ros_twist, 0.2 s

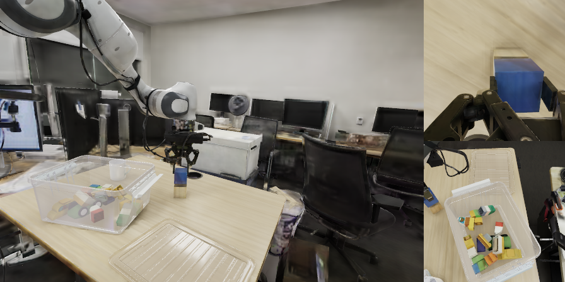R 689 -39 110, -1 0 -100, -66 75 1, 51. Camera 123 -577 433, 80 56 -24, 59 -81 7

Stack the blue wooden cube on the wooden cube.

twist: {linear: {x: -0.014, y: 0.003, z: -0.017}, angular: {x: 0.00, y: 0.00, z: 0.00}}
gripper: {position: 0.011}
